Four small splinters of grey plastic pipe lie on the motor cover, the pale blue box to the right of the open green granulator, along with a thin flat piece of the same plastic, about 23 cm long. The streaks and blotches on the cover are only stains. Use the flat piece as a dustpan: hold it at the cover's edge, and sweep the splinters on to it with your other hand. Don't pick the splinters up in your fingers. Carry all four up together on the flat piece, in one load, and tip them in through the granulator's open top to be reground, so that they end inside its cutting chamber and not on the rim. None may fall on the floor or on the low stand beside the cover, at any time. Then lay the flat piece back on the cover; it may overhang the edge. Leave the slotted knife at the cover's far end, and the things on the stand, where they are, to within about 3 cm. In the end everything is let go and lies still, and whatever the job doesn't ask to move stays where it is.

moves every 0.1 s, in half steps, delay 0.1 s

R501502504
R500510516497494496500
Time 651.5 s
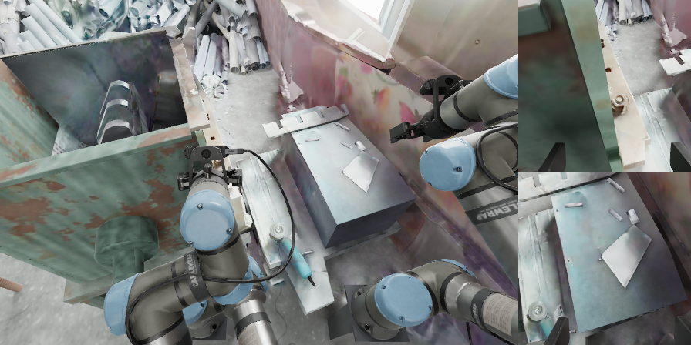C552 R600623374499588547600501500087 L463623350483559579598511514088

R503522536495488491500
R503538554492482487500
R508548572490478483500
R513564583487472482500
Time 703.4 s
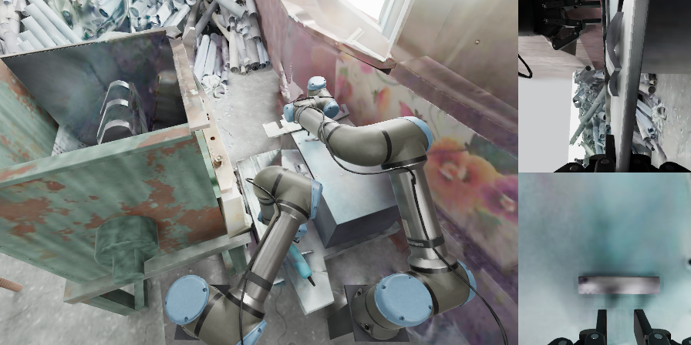C552 R563723490506600505400506499026 L525731436492497600504600504007

R500516500
R501510492
R500506486
R500500482500508500500
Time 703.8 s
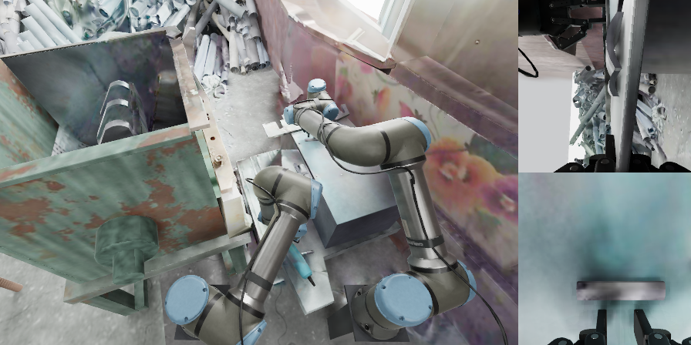C552 R563726489506600505400506500026 L525731436492497600504600504007

R498494484502518502500
R497496480502532502500
R499496476504538501500
R497496474504542501500
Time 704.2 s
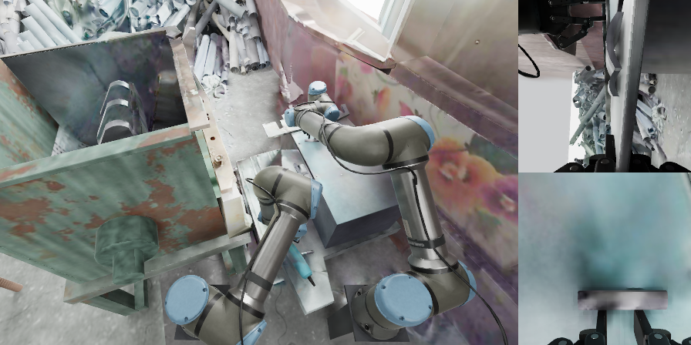C552 R563727486506600505401505513026 L525731436492497600504600504007

R497496474504542501500
R495496478503536504500
R493496481502530502500
R489496479500516502500
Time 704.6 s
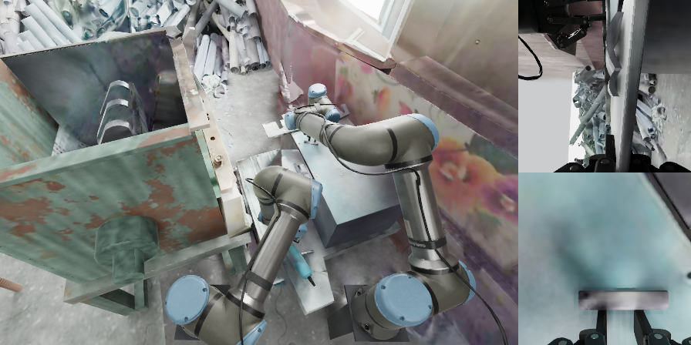C552 R563727481506600505407504536026 L525731436492497600504600504007

R485496476500508500500
R482496474
R480496472
R482496472
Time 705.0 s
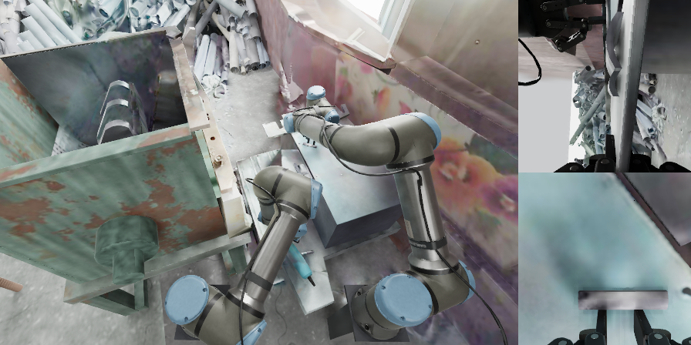C552 R561727477506600505409504541026 L525731436492497600504600504007

R482496472
R485496478502504502500
R487496482502508502500
R489496481502522502500
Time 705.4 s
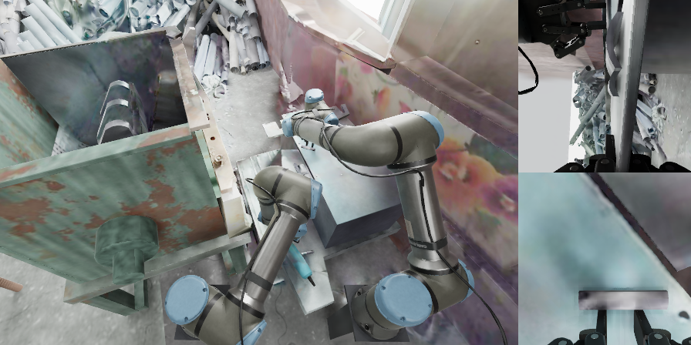C552 R559727472506600505410504543026 L525731436492497600504600504007

R489496477502532502500
R489496475502542502500
R489496477502542502500
R487496478504542501500
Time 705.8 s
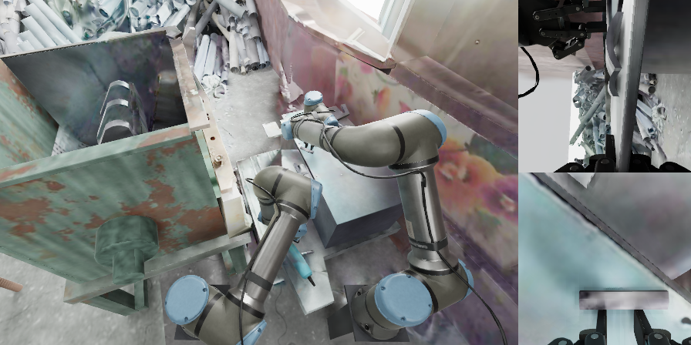C552 R557728469506600505420502560026 L525731436492497600504600504007

R487498478504542501500
R485496478504544501500
R483496480503544504500
R481496478503544504500
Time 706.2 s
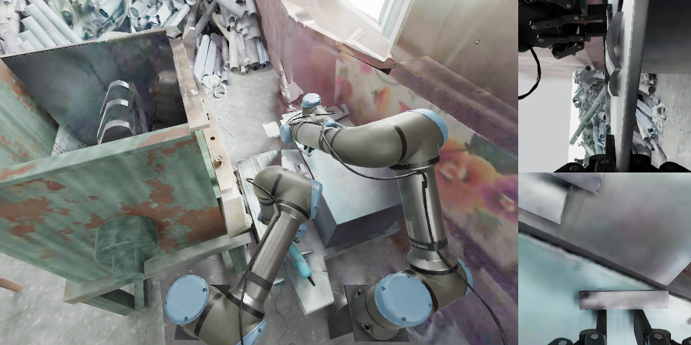C552 R555728465507600505439500579026 L525731436492497600504600504007

R481498478503542504500
R479498483502540502500
R480498485502538502500
R478498487502526502500
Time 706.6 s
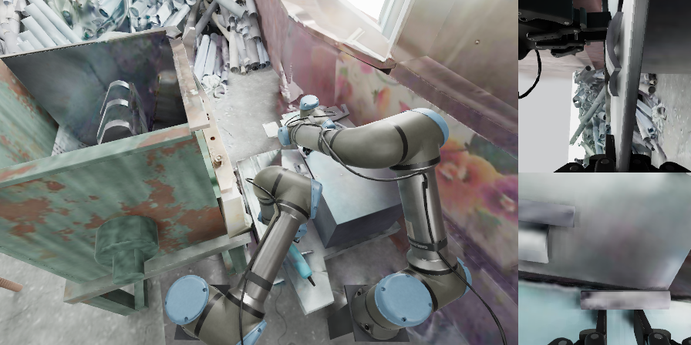C552 R552728461507600504462498592026 L525731436492497600504600504007

R478498487502516502500
R472496490
R470496488
R477496493
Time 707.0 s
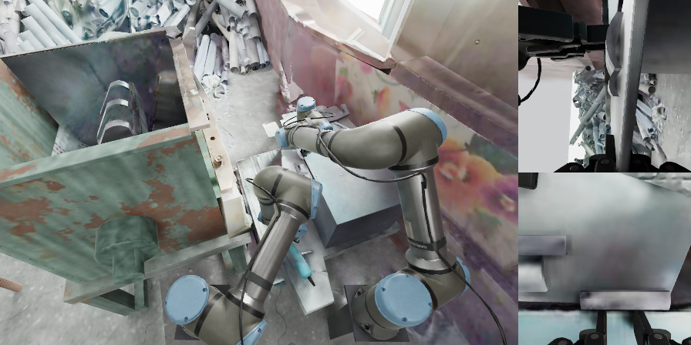C552 R549729459507600505471497596026 L525731436492497600504600504007

R479498493
R479498493
R479498493
R481498492
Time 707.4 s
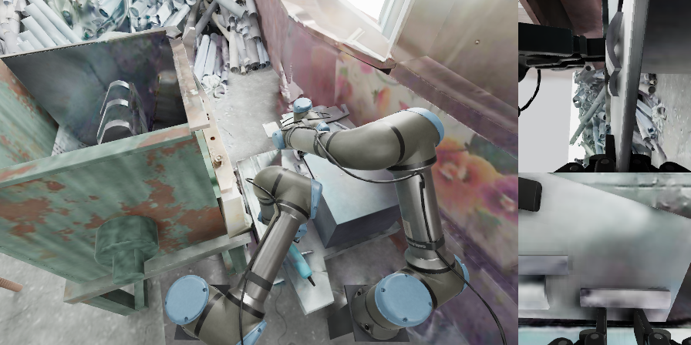C552 R545729458507600505471497596026 L525731436492497600504600504007

R481496494
R483496494
R496486499
R504478501
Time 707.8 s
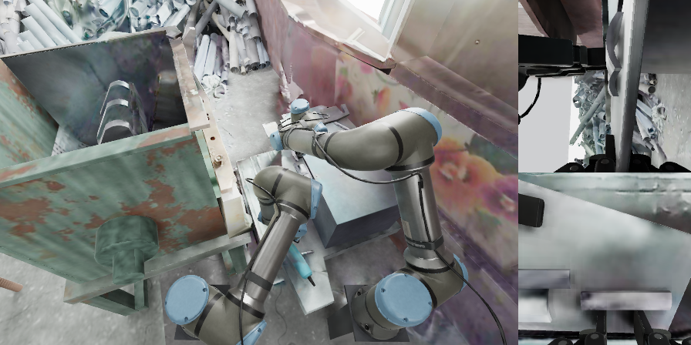C552 R543729457507600505471497596026 L525731436492497600504600503007

R504468501
R500464500
R498462500
R496464499
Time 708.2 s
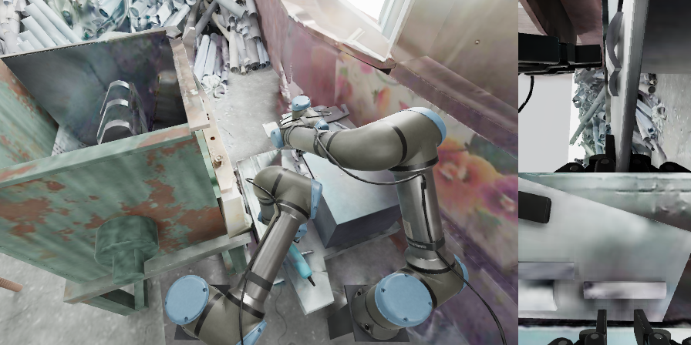C552 R543725457507600505471498596026 L525731436492497600504600503007

R496476501
R496486501
R496494501
R498494500
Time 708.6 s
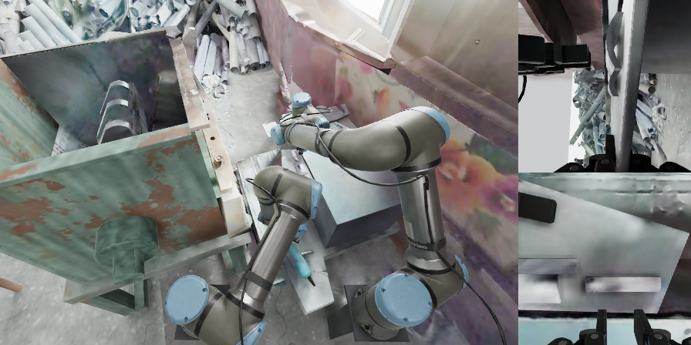C552 R543721457507600505471497596026 L525731436492497600504600503007

R498496500
R498496500
R498496500
R498496500
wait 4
R503498508500498500500
R512496529500494500500
R528494559498490498500
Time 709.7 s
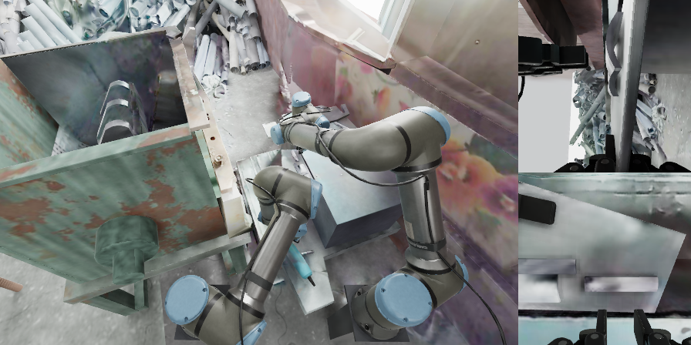C552 R543720458506600505470497595026 L525731436492497600504600504007

R550496588498486498500
R571494610498482498500
R591492623498476500500
R612494628498474498500
